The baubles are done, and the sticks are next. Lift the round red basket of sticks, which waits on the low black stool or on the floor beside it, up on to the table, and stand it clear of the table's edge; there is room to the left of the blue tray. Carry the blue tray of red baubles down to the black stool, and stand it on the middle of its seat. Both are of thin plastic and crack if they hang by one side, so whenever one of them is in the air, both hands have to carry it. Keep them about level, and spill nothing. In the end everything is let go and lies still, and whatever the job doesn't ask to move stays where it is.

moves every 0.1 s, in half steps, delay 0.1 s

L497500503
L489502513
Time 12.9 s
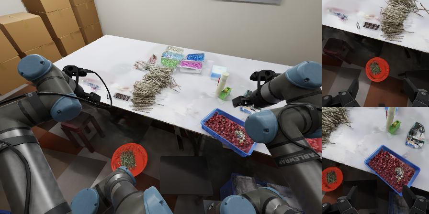C547 R603626363503586551600500495088 L420626370503587550600500493088

L476506528498502499500
L459512546
L447518562496502499500
L433528575496502499500
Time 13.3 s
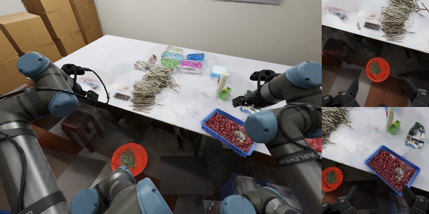C547 R603626363503586551600500495088 L414628377504587549600499492088

L424538587493504497500
L414554598493504497500
L406568610493504497500
L400588618491504498500
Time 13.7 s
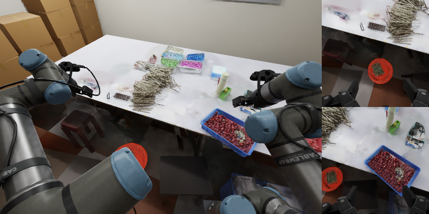C547 R603626363503586551600500495088 L399637394507589545599497490088

L395608623491504496500
L393630625491506496500
L395654625491506496500
L399678624491506496500
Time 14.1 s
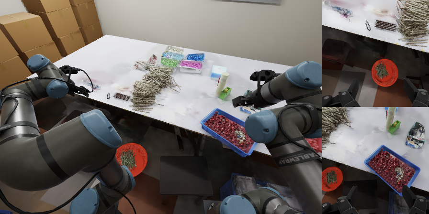C547 R603626363503586551600500495088 L380660417510591539599494487088

L406702616488506494500
L414722608488506494500
L424742596488506494500
L437762582491506496500
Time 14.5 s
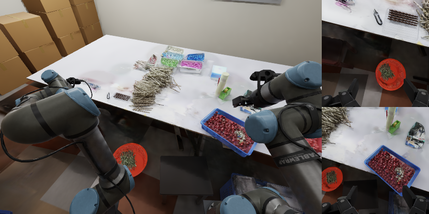C547 R603626363503586551600500495088 L364699437515594532598490484088

L451774565491506496500
L468784546491506496500
L484788528488506494500
L500792508488508494500
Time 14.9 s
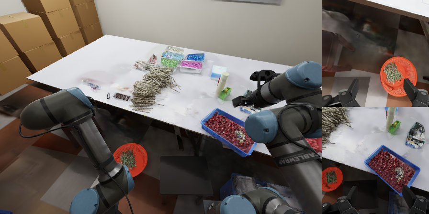C547 R603626363503586551600500495088 L357750446518595526597486481088

L514786491490508494500
L527778473491506496500
L538766460491506496500
L549750448491506496500
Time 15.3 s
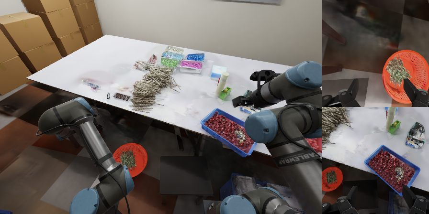C547 R603626363503586551600500495088 L361801443522596519596482478088

L555730438493506496500
L558708431493504496500
L558684429493504497500
L556658432495504497500
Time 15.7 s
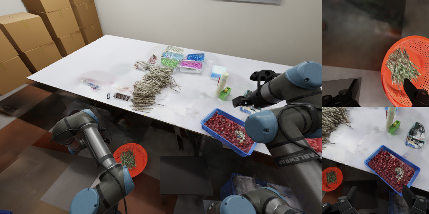C547 R603626363503586551600500495088 L371839431526596514595478477088

L552632439495504497500
L544604449
L532576460
L521546475
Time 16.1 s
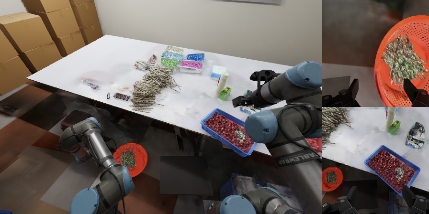C547 R603626363503586551600500495088 L379860421527596512594476475088

L509520488
L501506498
hold
hold
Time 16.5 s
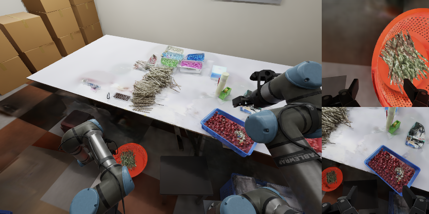C547 R603626363503586551600500495088 L380862420527596512594476475088

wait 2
R496504507
R479514525497498503500
R455532555493496504500
R429554582489494507500
R403574605487494507500
R379596616485492508500
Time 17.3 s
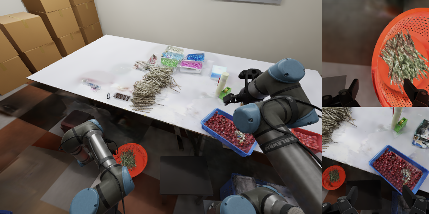C547 R594632373499588547600502497088 L380862420527596512594476475088

R358624621481490508500
R338646617479490509500
R323672605477490507500
R313692586477490505500
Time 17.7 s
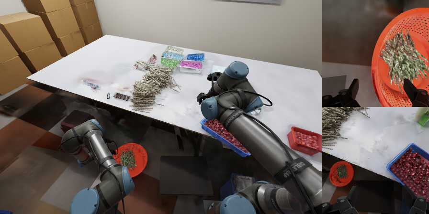C547 R564659397492594534600508503088 L380862420527596512594476475088

R312710564474490504500
R314726539474492504500
R323734514474492502500
R335736489476492502500
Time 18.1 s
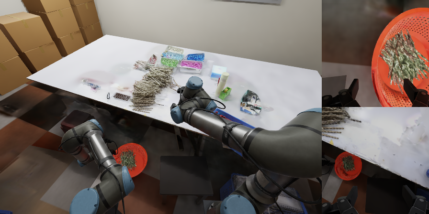C547 R534693406488597520599511507088 L380862420527596512594476475088

R357732465475492500500
R376718451479494499500
R400698439481496496500
R420672438483496498500
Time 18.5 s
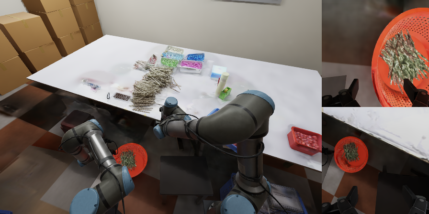C547 R506739399488599504599512510088 L380862420527596512594476475088

R443642441485496497500
R461606454489496498500
R476564469495498497500
R489528486
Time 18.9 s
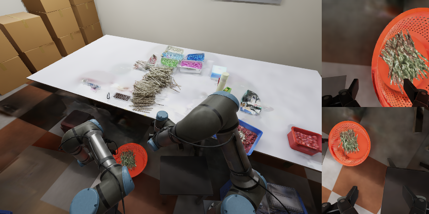C547 R498760390489599496599511511088 L380862420527596512594476475088

R497508497
hold
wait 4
R495506503
R479528515503504497500
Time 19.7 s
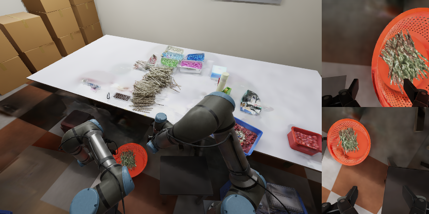C547 R498761389490599497599510511088 L380862420527596512594476475088

R453562529507508494500
R431598541512512491500
R416630544514514489500
R405656542518518488500
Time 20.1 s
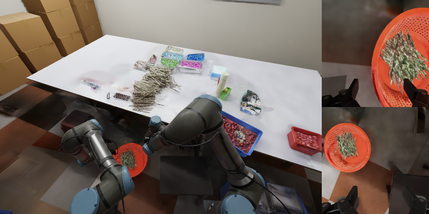C547 R489774394494600502600506506088 L380862420527596512594476475088

R400680538522520489500
R403698524526522490500
R414708510527522494500
R427708496528522496500
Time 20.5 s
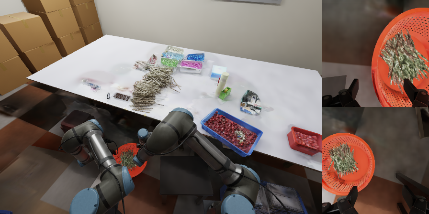C547 R470811401503598519600499492088 L380862420527596512594476475088

R443702484526520498500
R460688476526520498500
R476666469523518501500
R489636470519514504500
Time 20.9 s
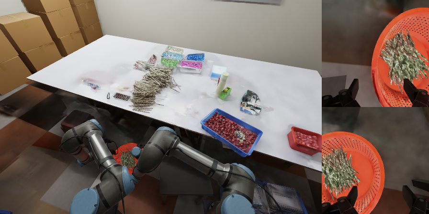C547 R462846397507594534598500479088 L380862420527596512594476475088

R496602474515510503500
R500562484509506502500
R498526492
R498506499
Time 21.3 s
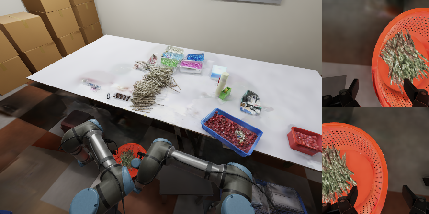C547 R462860393508591540597503475088 L380862420527596512594476475088

hold
hold
hold
hold
R499508502500500500481 L504506499500500500480
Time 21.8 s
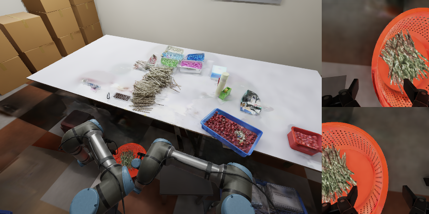C547 R461860393507591540597503475088 L380862420527596512594476475088

R497514507500498500481 L508512498500498500480
R498520511500498500482 L512516497500498500481
R500514510 L508510498
R500514510 L508510498
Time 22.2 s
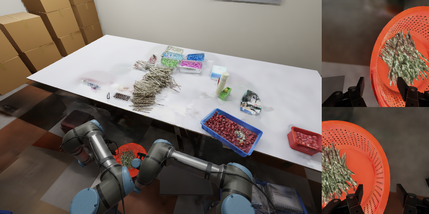C547 R461863395507591540597503475069 L382865419527596512594476476068

R500514510500498500500 L506512501
R500518510 L510516500500498500500
R502514508 L506510501
R500514508 L506510501
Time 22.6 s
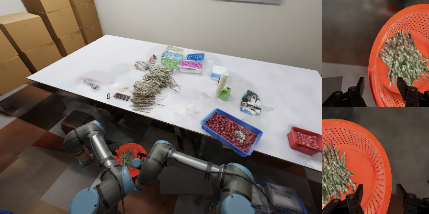C547 R461866396507591540597503476069 L383867419527596512594476477068

R500516510 L504512501
R500520510500498500500 L508516500
R502514508 L506512501
R504514507 L505512503
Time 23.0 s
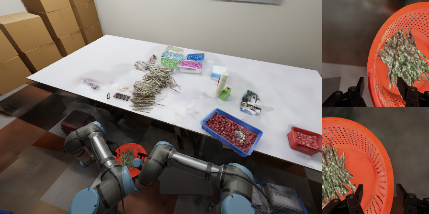C547 R461868397506591540597503477069 L384869419527596512594476477068

R502514510 L503516503
R502520510 L505520503
R502520510 L507520503
R502518510 L507518503
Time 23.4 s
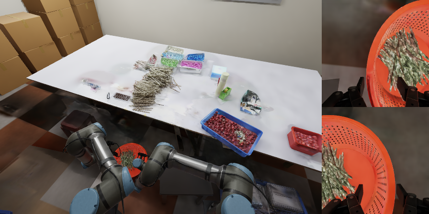C547 R461872399506591540597503477069 L385872419527596512594476477068

R504512507 L504512501
R501510506 L502510501
R503512505 L504510501
R502514508 L505514503
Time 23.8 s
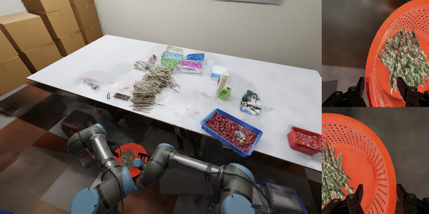C547 R461874400506591540597503477069 L385875420527596512594476477068

R504512507 L504512501
R502510508 L502510501
R501510506 L504510501
R501508506 L503510503
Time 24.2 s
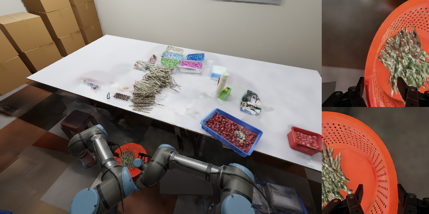C547 R461876401506591540597503477069 L386876420527596512594476477068

R503508503 L502508501
R503506503 L502504501
R503506503500500500474 L502504500500498500474
R501504504500500500474 L502504501500498500474
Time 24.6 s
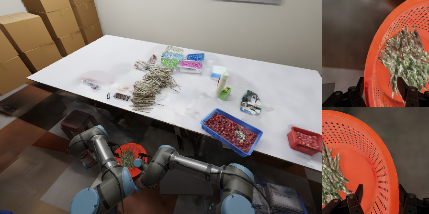C547 R461877401506591540597503477067 L386878420527596512594476477067

R501504504500500500476 L500506502500498500476
R501504504500500500491 L500506502500500500493
R503506503 L502506501
R503506503 L502504501
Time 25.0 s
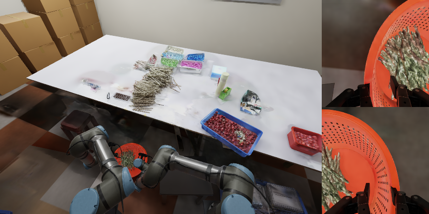C547 R461878402506591540597503477043 L386879420527596512595476478042

R503506503 L502504501
R501504504 L502506500
R501504504 L502506500
R501504504 L500506502
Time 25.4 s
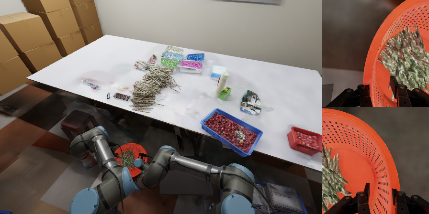C547 R461879402506591540597503477043 L387880420527596512595476478042

R503506503 L500504502
R503506503 L502504501
R503504503500500500460 L502502500500500500460
R501500504500500500460 L500502500500500500460
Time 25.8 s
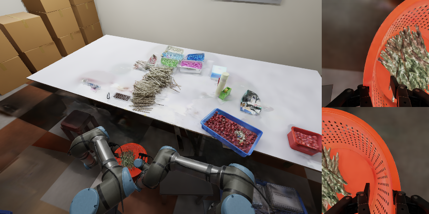C547 R461880402506591540597503477041 L387880420527596512595476478041

R500500502500500500460 L500500500500500500460
R500500502500500500476 L500500500500500500476
R500500502500500500490 L500500500500500500493
R500500500500500500493 L500500500500500500495
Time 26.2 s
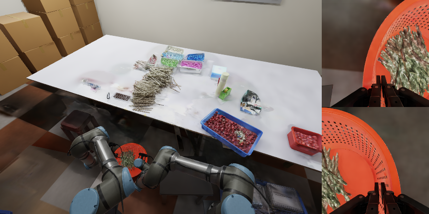C547 R461880403506591540597503477008 L387881420527596512595477478005

R500500500500500500493 L500500500500500500495
R500500500500500500493 L500500500500500500495
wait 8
R500478492 L500478492
R502456483 L498456484
R504424464 L503422467
R504406454 L501406459
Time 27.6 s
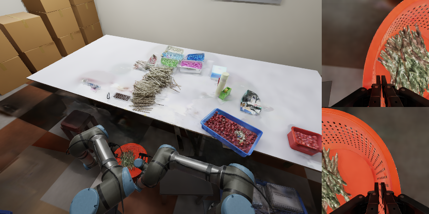C547 R462874400506592540597503477008 L388875417527596511594476478006

R512390446 L511390450
R517386449 L516386453
R525382455 L523382458
R525384459 L526382461
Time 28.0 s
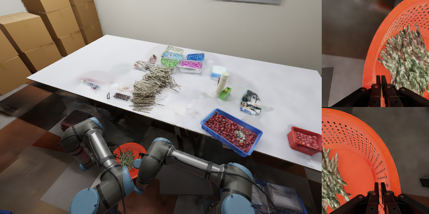C547 R465857391506592540597503477008 L391858408527596511594476478006

R531384464502498500493 L529382465500498500495
R532382468 L530382469
R536380471 L534380470
R539378473 L537376473502498501495
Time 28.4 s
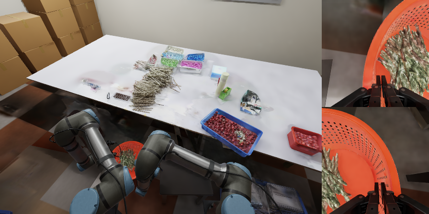C547 R472833384506591540598503478008 L397834400527596511595476479006

R540378476500498500493 L539376474
R540380478 L540380476
R541382480500496502493 L540382478500498500495
R541386482 L541384480
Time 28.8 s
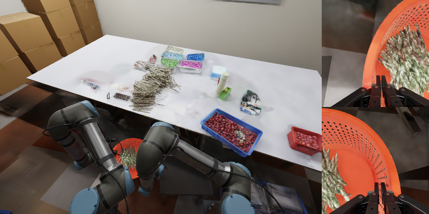C547 R480812380506591540598503479008 L405813395527596512595476479005

R542384484500496502493 L541382482500496500495
R544382486 L543380482
R548378487500496500493 L547378483502496500495
R549378489 L548378485
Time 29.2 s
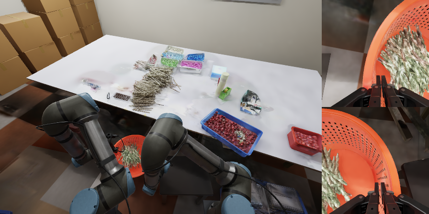C547 R488791377505591541598504481007 L413792391527596512595476481006

R549380491500496500493 L548380487502496501495
R547384491 L548380487
R550384495500496500493 L549382489500496502495
R551384497 L549382491
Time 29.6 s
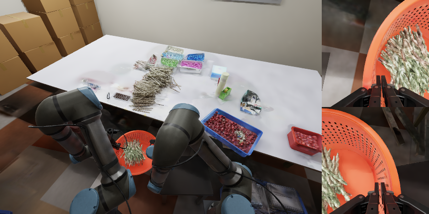C547 R498770375504591541598503483008 L422770388526596513596476483005

R551384498500496500493 L552384492500496500495
R553386500 L552386492
R556386503500496500493 L554384496502496500495
R557384505 L557384497502496500495
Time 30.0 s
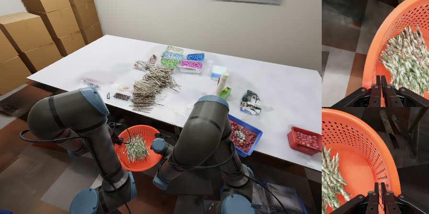C547 R507749375503591541599503485008 L431750386526596513596476485005

R559384507500496500493 L560384501
R560388509500496500493 L560386503500496500495
R560390513500494502493 L561386508
R561390517 L562386512502496500495
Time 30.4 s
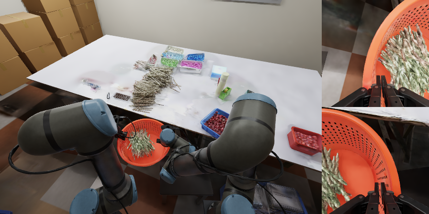C547 R518728377502591541599503487008 L442729386526596513596476488005

R563392522 L566390518502496500495
R566394526500496500493 L567392522
R567398532 L568396529502496501495
R570402535 L571398531
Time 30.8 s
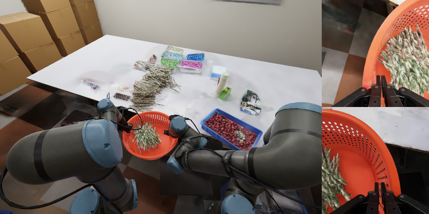C547 R531709381501591541599503490007 L454711389525596514597476490005

R567414542500496500493 L569410540502496500495
R566422546 L567418542
R555442543 L557438540
R547454536 L549450536502498500495
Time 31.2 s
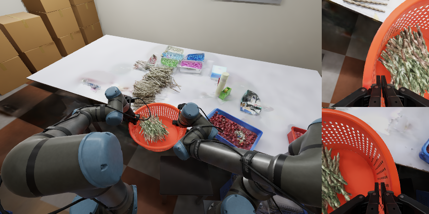C547 R543695389501591541600503491007 L466696396525596515597476491005

R533472527 L535468527
R526478525 L528476524
R519484520500498502493 L521482522
R519486520 L521482522
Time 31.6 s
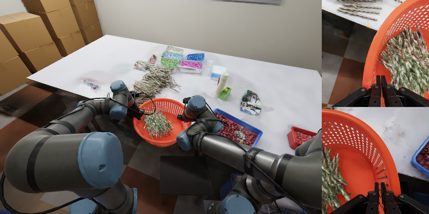C547 R548691394501591541600503491007 L471692400525596515597476492005

R519484520 L521480522
R519484522 L521480522
R521484522 L524480523
R516490517 L519484518500498502495
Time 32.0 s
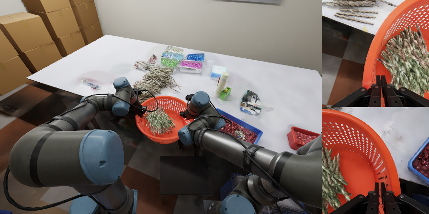C547 R552688398500591541600504492007 L475689403525596515597476492005

R516492517 L519486518
R517492519500498500494 L519488520
R520490524 L522486526
R520490524 L522486526
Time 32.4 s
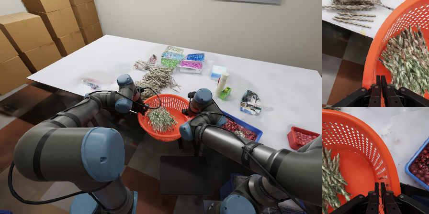C547 R555686401500591541600504493007 L478688407524596515597477493005

R520490524 L522486524
R520490524 L522486524
R520490524 L522486526
R515492519 L517488521
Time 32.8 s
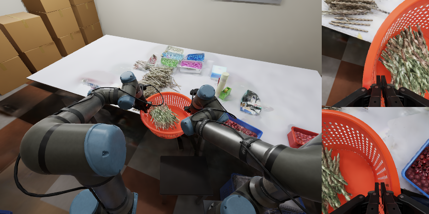C547 R559685406499591541600504493007 L482686410524596515597477493005

R515494519500498500494 L517490521502498500495
R515496521 L518492523
R518496527 L523490528
R518496527 L521490530
